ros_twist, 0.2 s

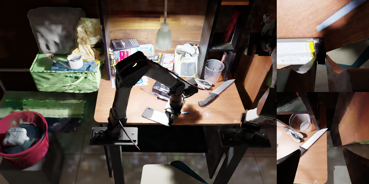R 274 -348 314, 84 3 -55, 1 -100 -3, 87. L 96 30 24, 13 -7 -99, -43 -90 1, 18. Camera -697 184 1033, 70 1 -72, 2 -100 0

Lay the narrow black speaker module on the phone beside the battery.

right_twist: {linear: {x: 0.000, y: 0.000, z: 0.000}, angular: {x: 0.00, y: 0.00, z: 0.00}}
right_gripper: {position: 0.087}
left_twist: {linear: {x: 0.002, y: -0.001, z: -0.001}, angular: {x: 0.01, y: 0.01, z: 0.00}}
left_gripper: {position: 0.013}
